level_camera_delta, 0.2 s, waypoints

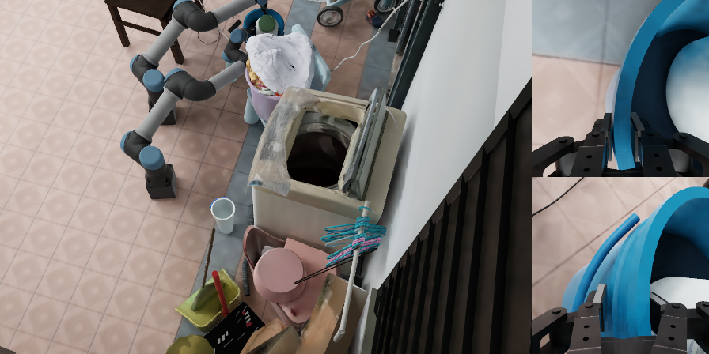R -117 2414 2221, 17 70 69, 72 -57 40, 24. L -5 2396 2391, 16 97 -19, -13 -17 -98, 14. Camera 2698, 0 89 46, 100 0 0

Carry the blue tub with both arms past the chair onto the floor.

R510533503501500499476 L516534500501500498486
